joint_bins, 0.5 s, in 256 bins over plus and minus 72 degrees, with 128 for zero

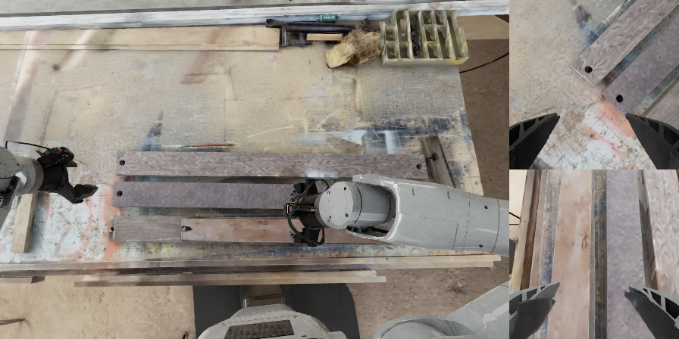R joints 5 -22 -36 -136 52 40 15, 243 -97 100, 5 40 -91, 99 -11 1, 79. L joints 18 -4 -5 -93 -29 37 -57, 385 422 124, 19 -18 -97, -78 -63 -3, 78. Camera 169 -16 911, 24 1 -97, -9 -100 -3

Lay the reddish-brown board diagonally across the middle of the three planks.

123 123 130 125 133 130 117 255 129 131 128 130 124 129 131 255
